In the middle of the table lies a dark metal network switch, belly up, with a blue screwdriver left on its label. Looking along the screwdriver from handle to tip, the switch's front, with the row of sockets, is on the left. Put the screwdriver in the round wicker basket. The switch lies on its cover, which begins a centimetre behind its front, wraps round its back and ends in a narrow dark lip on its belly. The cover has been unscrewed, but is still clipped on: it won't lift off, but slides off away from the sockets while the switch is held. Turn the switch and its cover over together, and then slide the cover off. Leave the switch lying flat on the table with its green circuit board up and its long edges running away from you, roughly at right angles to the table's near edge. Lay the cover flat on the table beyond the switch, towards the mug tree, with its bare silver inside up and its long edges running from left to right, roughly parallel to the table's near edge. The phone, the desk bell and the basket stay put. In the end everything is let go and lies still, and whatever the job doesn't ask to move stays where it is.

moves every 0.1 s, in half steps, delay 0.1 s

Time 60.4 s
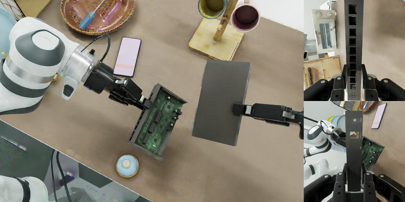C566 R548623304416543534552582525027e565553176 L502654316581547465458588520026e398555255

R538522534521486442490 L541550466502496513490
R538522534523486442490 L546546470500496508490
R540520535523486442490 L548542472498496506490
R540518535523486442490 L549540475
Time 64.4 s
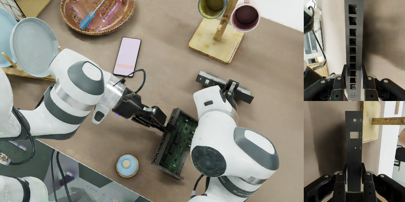C566 R561672340535557574526418551027e511585205 L516672307579551467453586520026e410555265

R492514519501490496490
R492508519501492496490
R490504518501492496490
R489498517503492497490
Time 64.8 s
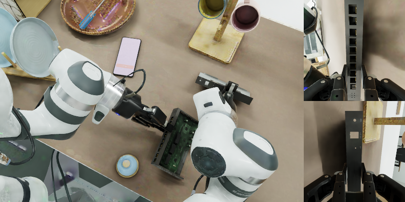C566 R562674340535557574525418551027e510587206 L516672307579551467453586520026e410555265

R489498516503492497490
R489498516501492496490
R489498516501492498490
R492498514501492498490
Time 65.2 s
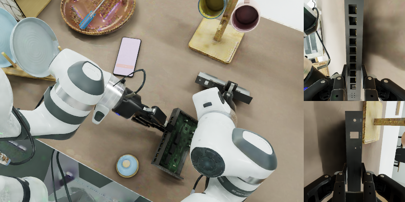C566 R561674341535556575525417551027e509588207 L516672307579551467453586520026e410555265

R495498511501494498490
R498498506
hold
hold
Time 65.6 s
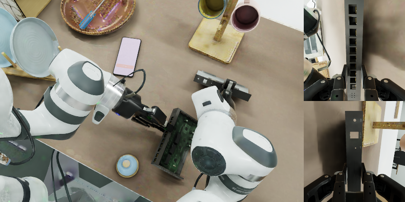C566 R561674342533556576523417551027e509589208 L516672307579551467452586520026e410555265

hold
hold
hold
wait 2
R500508500500500500514 L504508499500500500514
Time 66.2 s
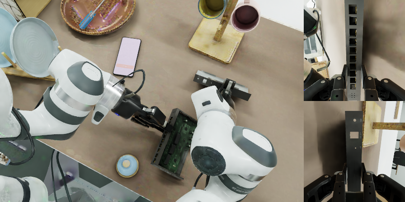C566 R560674342533556576522417551027e509589208 L516673307579552467452586519026e410555265

R502518501500500500513 L507518498500500500513
R503526503500500500513 L509526498500500500513
R507532506500500500505 L511534497500500500507
R508532509 L520530502
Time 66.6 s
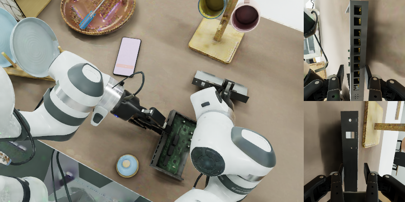C566 R560675342533556576522417552040e509590208 L514676306578553466451585518039e411555266

R507532512 L525526505506500495500
R507530512 L531522507506500493500
R506532514503504503500 L535520508507500492500
R501516504503504503500 L527508514507498492500
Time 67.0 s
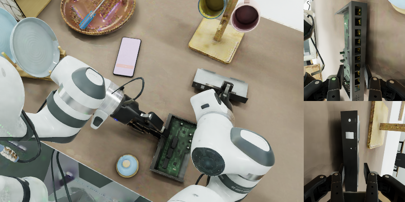C566 R561680343533557576520418553039e508593211 L513681305577553465450584518039e414556269

R498498493503504503500 L517496522506498493500
R495478482505504504500 L500492523504498493500
R495462469505504504500 L487488530504498495500
R521434452503506503500 L464458537504500495500
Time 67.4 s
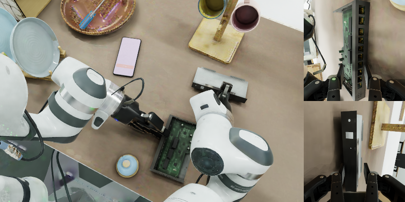C566 R560680343533556576520417553039e507594211 L513682306578553466450585518039e414556270

R548412437503506505500 L442428539504502495500
R568398424500506506500 L428394539504500493500
R579398417496502507500 L422370537502500492500
R564424423493502508500 L444392519502498492500
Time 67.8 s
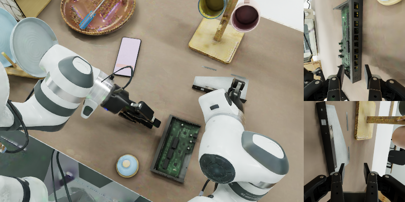C566 R567666339535552578519415548039e508588205 L505676313577554466450584520039e409555267

R545454434491500510500 L468424503502498494500
R527480445491500510500e567420457 L490456491
R515492456491500508500 L501476490
R511498462492500506500 L506482493
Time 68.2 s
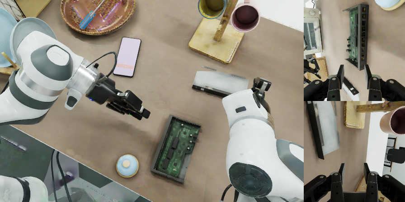C566 R575655332534553578520415549039e516577199 L499667315578553468450585520039e401554258

R512500468494502507500 L509482497
R513502470494504505500 L509482498
R512502472494504505500 L508484500
R512502472494504505500 L506488502
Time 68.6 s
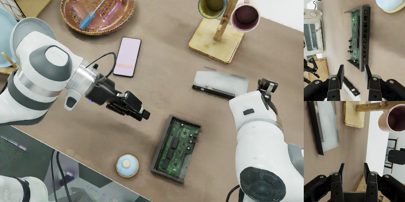C566 R577652330533553578520415549039e520573196 L499665314578552467451585520039e400554257

R512502474493504502500 L505494504
R509508476493504502500 L503498503
R506512479493504502500 L503500503
R504516480493504504500 L503502503
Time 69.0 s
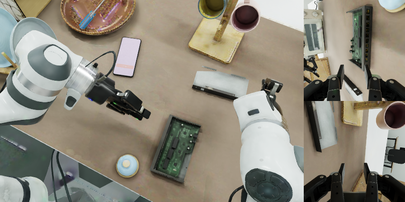C566 R578650329533553578521415549039e521571195 L499664314579552467452585520039e400555256

R503516482493504502500
R503516482493502502500
R501516482493502502500
R501514484
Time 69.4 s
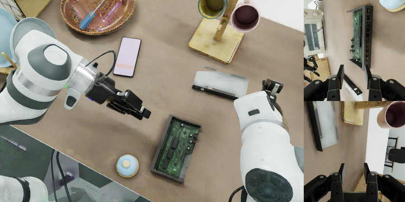C566 R578651328533554577521416550039e522570194 L499664314579552467452585520039e400555256

R501510490
R499506496
hold
hold
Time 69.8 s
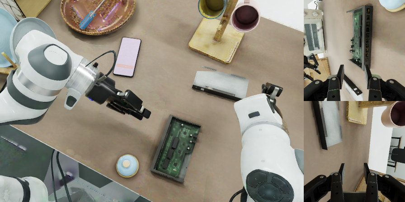C566 R578653327533557576523418552039e523569193 L499664314579552467452585520039e400555257

hold
hold
hold
hold
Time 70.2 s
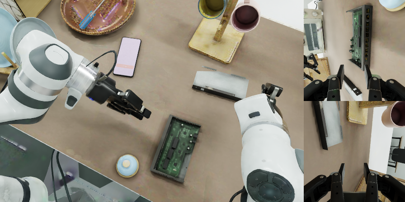C566 R578653327533557576523418552039e524569193 L500664315579552467452585520039e400554257

hold
hold
hold
hold
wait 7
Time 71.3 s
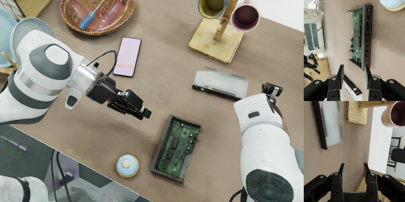C566 R578652327533556576522417552039e523569193 L500664315579552467452585520039e400554257

done
